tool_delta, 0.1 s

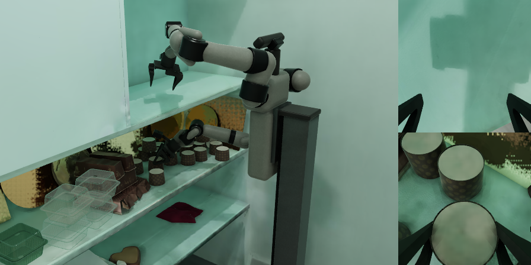R -197 800 1827, -76 65 0, 0 0 100, 60. L -150 428 1734, -25 96 15, 96 22 20, 89. Camera 858, 0 34 94, 100 0 0

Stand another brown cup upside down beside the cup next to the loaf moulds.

R499489479504499495499
